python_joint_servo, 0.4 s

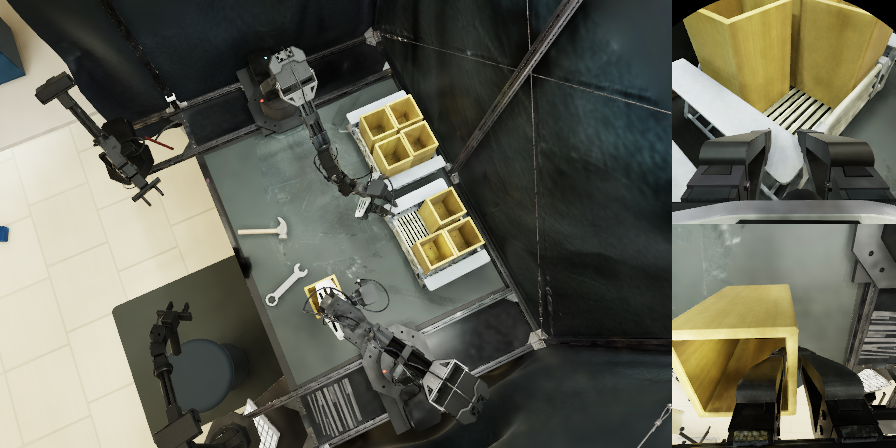R joints 31 -22 30 -1 82 122, -127 -260 195, -1 1 -100, 0 -100 -1, 7. L joints 5 21 24 111 36 -131, 176 -49 98, 62 -66 -44, -73 -68 0, 20. Camera -143 -323 1426, 10 22 -97, 91 -41 0
right.servo_j([0.542, -0.385, 0.521, -0.017, 1.439, 2.136])
right.gripper.move(0.007)
left.servo_j([0.093, 0.372, 0.414, 1.938, 0.632, -2.290])
left.gripper.move(0.020)

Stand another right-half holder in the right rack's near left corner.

right.servo_j([0.310, -0.407, 0.466, -0.020, 1.509, 2.257])
right.gripper.move(0.000)
left.servo_j([0.094, 0.388, 0.423, 1.930, 0.621, -2.291])
